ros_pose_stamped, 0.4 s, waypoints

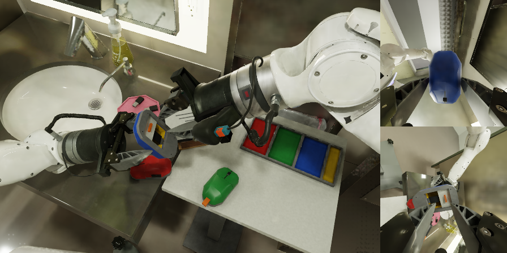R 359 25 300, 0 77 -63, 23 62 75, 27. L 360 63 250, 0 -90 44, 100 0 0, 62. Camera 85 -56 705, 56 8 -83, 15 -99 0
right_pose: {position: {x: 0.3586, y: 0.0250, z: 0.2996}, orientation: {x: -0.106, y: -0.897, z: -0.426, w: 0.049}}
right_gripper: {position: 0.0272}
left_pose: {position: {x: 0.3595, y: 0.0630, z: 0.2505}, orientation: {x: 0.376, y: 0.374, z: -0.598, w: 0.601}}
left_gripper: {position: 0.0618}

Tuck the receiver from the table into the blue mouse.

right_pose: {position: {x: 0.3604, y: 0.0262, z: 0.3064}, orientation: {x: 0.002, y: -0.903, z: -0.430, w: -0.004}}
right_gripper: {position: 0.0276}
left_pose: {position: {x: 0.3595, y: 0.0630, z: 0.2505}, orientation: {x: 0.376, y: 0.373, z: -0.599, w: 0.601}}
left_gripper: {position: 0.0204}
